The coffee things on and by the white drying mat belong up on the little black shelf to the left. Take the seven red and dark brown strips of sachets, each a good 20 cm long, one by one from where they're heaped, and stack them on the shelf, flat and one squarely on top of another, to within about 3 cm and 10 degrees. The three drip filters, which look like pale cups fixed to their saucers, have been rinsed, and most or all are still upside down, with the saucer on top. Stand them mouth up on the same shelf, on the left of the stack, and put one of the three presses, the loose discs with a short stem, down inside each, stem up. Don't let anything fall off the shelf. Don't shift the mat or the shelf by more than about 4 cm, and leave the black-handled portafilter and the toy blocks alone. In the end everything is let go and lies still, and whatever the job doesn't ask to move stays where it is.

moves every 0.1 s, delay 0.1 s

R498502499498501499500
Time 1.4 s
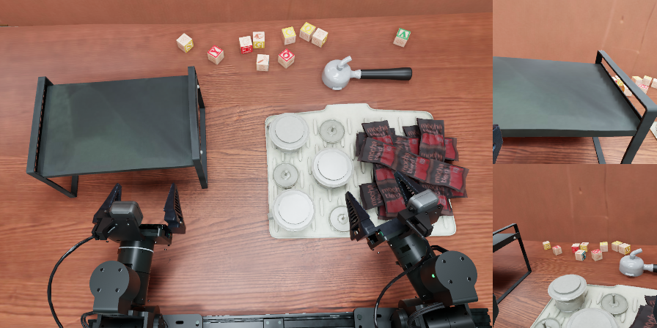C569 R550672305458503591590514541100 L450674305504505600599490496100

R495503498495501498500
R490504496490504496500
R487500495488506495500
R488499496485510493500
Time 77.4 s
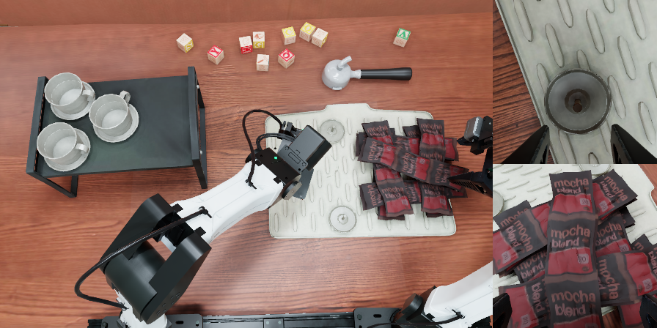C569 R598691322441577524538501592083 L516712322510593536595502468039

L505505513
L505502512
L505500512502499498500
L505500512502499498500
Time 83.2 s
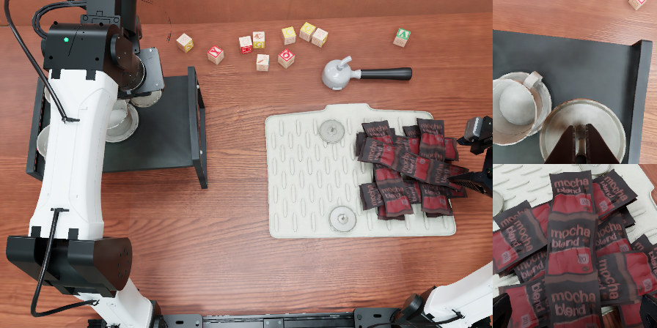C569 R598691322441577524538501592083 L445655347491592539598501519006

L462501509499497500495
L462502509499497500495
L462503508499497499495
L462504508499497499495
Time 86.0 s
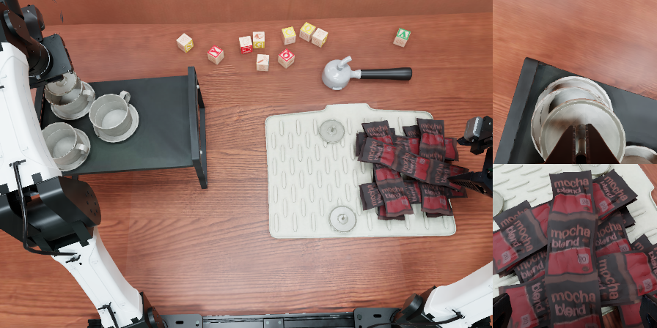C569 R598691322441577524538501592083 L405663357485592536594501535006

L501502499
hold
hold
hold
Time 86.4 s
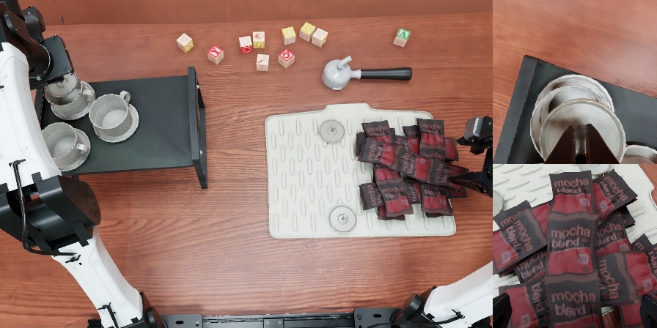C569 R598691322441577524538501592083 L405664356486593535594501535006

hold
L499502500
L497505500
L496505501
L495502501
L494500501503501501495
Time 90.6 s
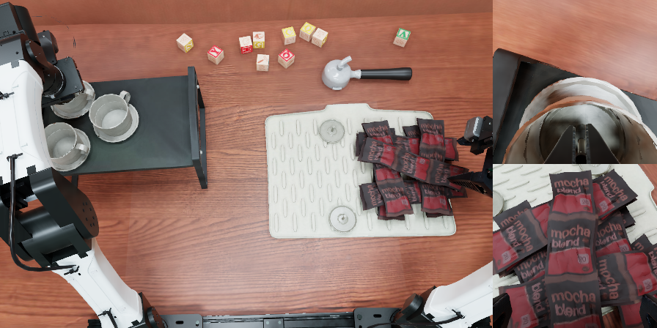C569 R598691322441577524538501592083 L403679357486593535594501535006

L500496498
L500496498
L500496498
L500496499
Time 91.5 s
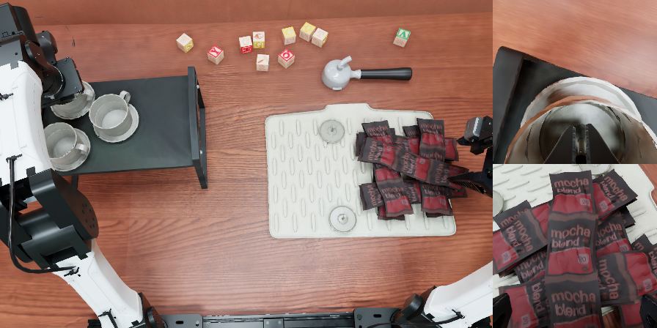C569 R598691322441577524538501592083 L403679356486592535594501535006

hold
hold
L501500500500500500514
L501500500500500500507
hold
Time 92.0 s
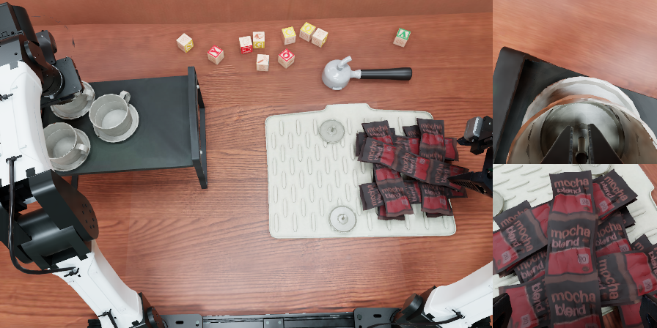C569 R598691322441577524538501592083 L403678356486592536594501535014

hold
hold
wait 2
L499496503
L499491505
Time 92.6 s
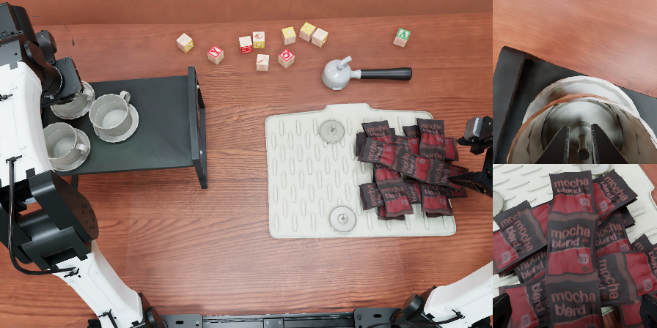C569 R598691322441577524538501592083 L403678356486593535594501535013

L501476504
L503466504502502501500
L504470503
L510473502503504501500
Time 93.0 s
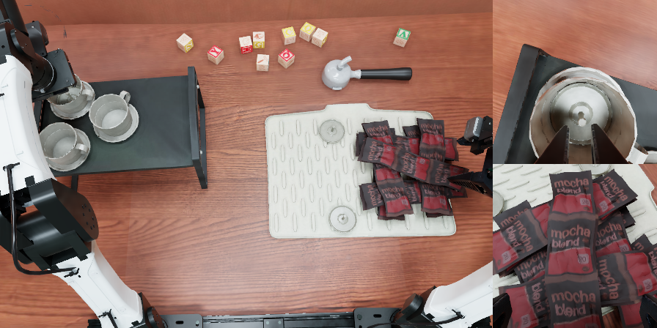C569 R598691322441577524538501592083 L404666354485592536594501535013

L516476501504506502500
L523473498504508502500
L521470497505507502500
L522463496507508502525
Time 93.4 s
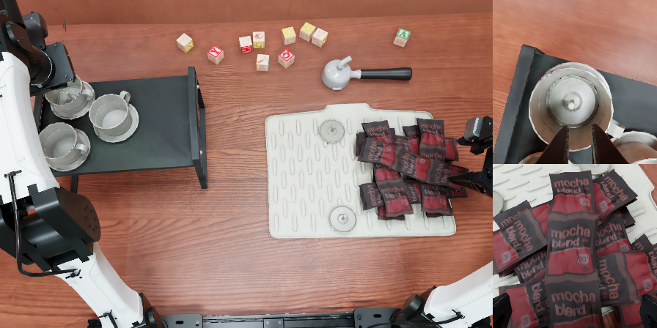C569 R598691322441577524538501592083 L408660352486591538595502531013

L524461495507508502525
L527463495507509502512
L533467494507510502500
L538473491506511502500
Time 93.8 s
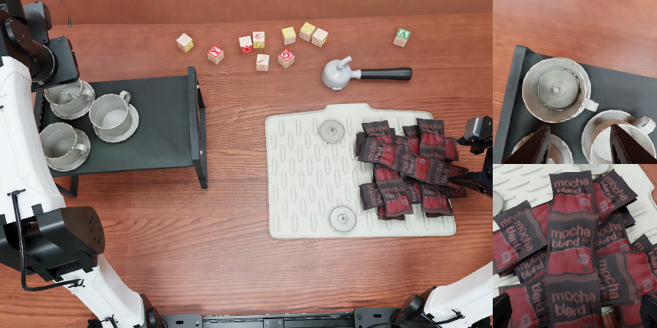C569 R598691322441577524538501592083 L415650350486588545597503524038

L542484486503511501500
L544494485501511501500
L542502486500510501500
L541506487499510501500
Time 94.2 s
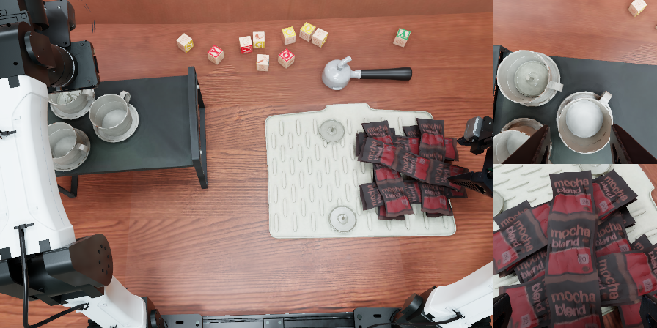C569 R598691322441577524538501592083 L431645343492587549599503510038

L540509486499509501500
L539510487499508501500
L538511486498507502500
L537512486498506502500
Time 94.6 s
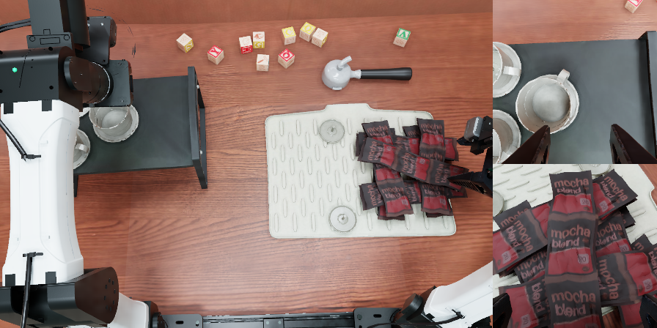C569 R598691322441577524538501592083 L444648338497588548600504499038

L536514487498505502500
L535515487498504501500
L534516487498504501500
L534517487498504501500
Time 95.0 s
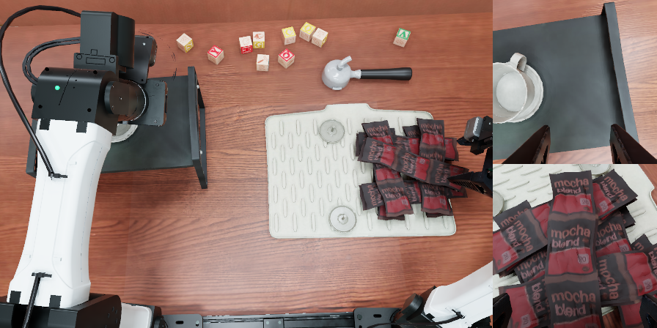C569 R598691322441577524538501592083 L457652332501589546599504490038

L535517487498504501500
L535518487498504501500
L535518487498504502500
L534519487498504502500
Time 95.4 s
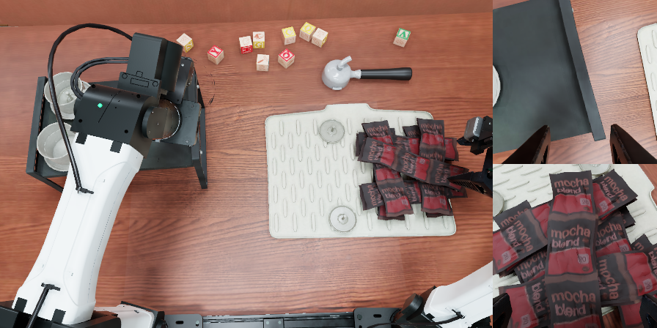C569 R598691322441577524538501592083 L469658327504590543598505481038

L534519488498503502500
L533519488498503501500
L534520488498503501500
L534520487498503501500
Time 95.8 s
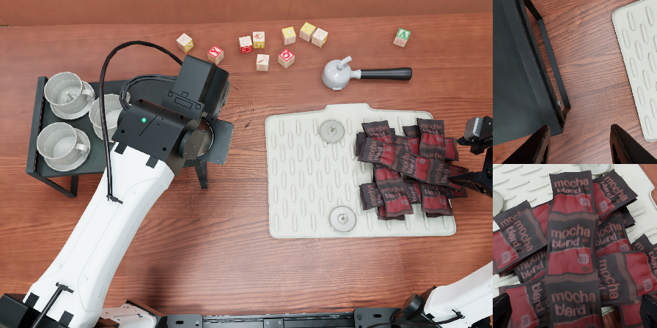C569 R598691322441577524538501592083 L481664322507592540596505473038

L535520486498503502500
L535521487498503502500
L535523488497503502500
L535526488496503503500
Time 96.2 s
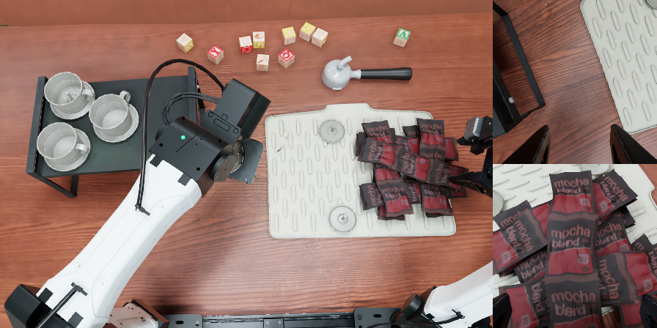C569 R598691322441577524538501592083 L494668316511592538594504465038

L536530488495504503500
L536531488496504504500
L536530488496504504500
L537530487496504504500
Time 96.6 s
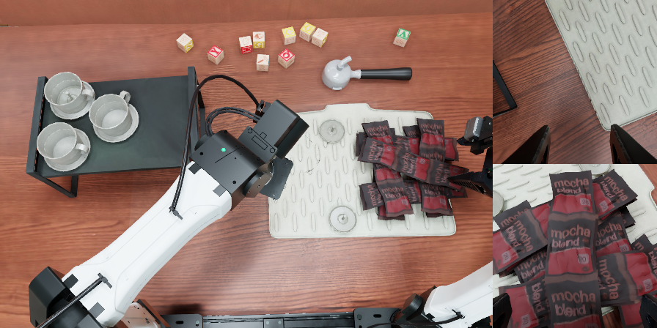C569 R598691322441577524538501592083 L506674311513593534590503458038

L537530487496504503500
L537529487496504503500
L537529487496504503500
L539528487497504503500
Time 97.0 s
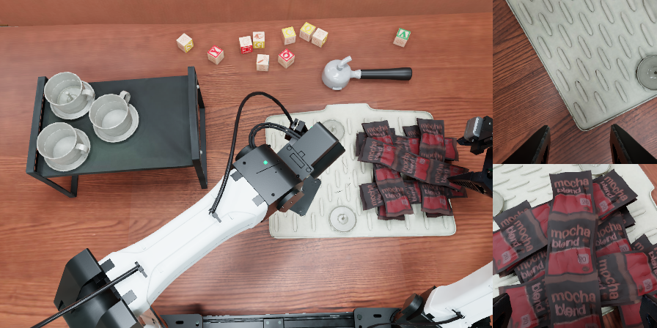C569 R598691322441577524538501592083 L518683304513595529586503450038

L541525487497505502500
L543522488498505501500
L544520489498505500500
L543521488498505500500
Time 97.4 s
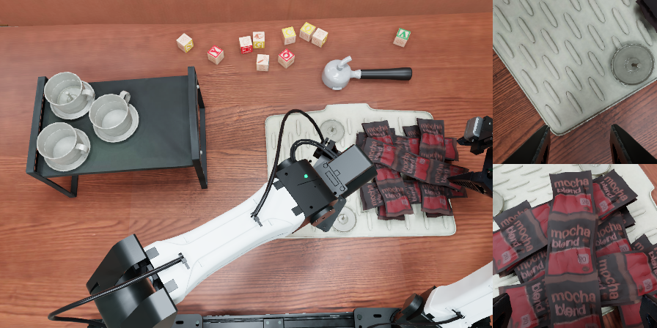C569 R598691322441577524538501592083 L528689300513596526583504444038

L533516492498503500500
L529517493498502500500
L528516495498502499500
L528518494498502499500
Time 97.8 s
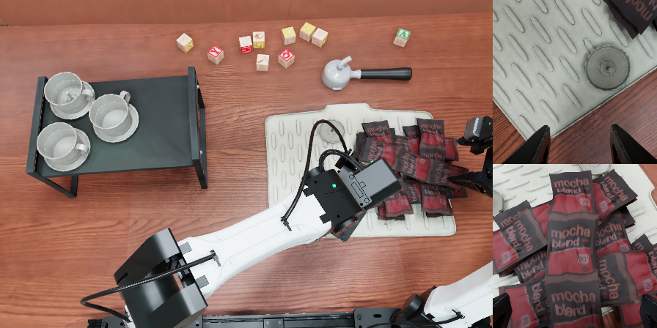C569 R598691322441577524538501592083 L536693298514596524580504441038

L524518494497502500500
L519517497
L517517500
L515516502
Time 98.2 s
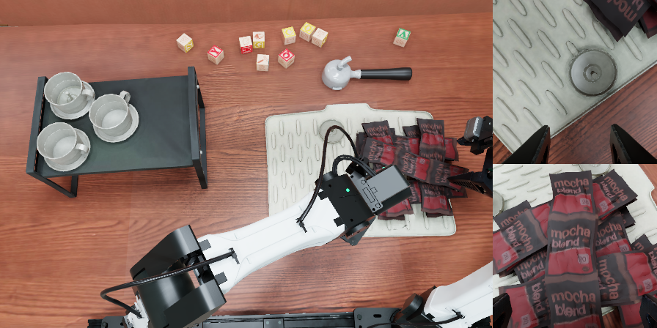C569 R598691322441577524538501592083 L540697297514596522579503439038

L513517501
L512516501
L511517501
L510519500
